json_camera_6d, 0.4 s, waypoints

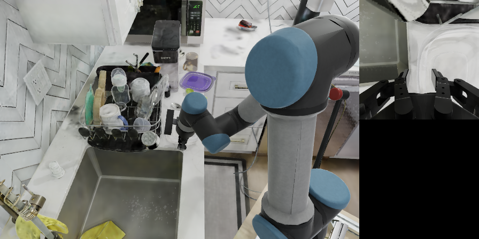R 6 89 1032, -15 49 86, 9 -86 51, 38. Camera 814, 0 -72 -70
{"arm": {"position": [0.006, 0.089, 1.032], "rotation": [-0.985, -0.150, -0.082, 0.089, -0.858, 0.506], "gripper": 0.038}}

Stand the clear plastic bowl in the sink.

{"arm": {"position": [0.004, 0.087, 1.034], "rotation": [-0.985, -0.152, -0.084, 0.090, -0.860, 0.503], "gripper": 0.038}}
